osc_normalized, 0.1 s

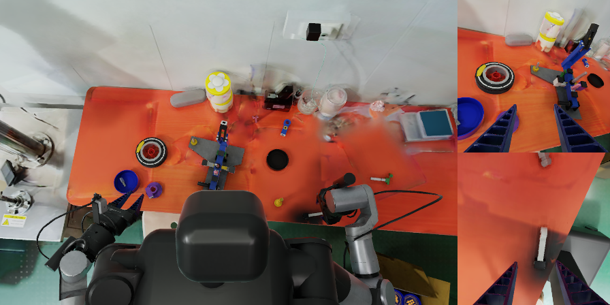R 190 -384 69, 4 -4 -100, -97 -24 -3, 50. L 231 275 215, 83 -43 -36, -30 -89 35, 49. Camera 41 -34 1244, 31 0 -95, -1 -100 0

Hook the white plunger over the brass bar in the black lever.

[-0.014, -0.004, -0.007, -0.008, 0.012, -0.041, 0.03, 0.000, 0.000, 0.000, 0.000, 0.000, 0.000, 0.04]
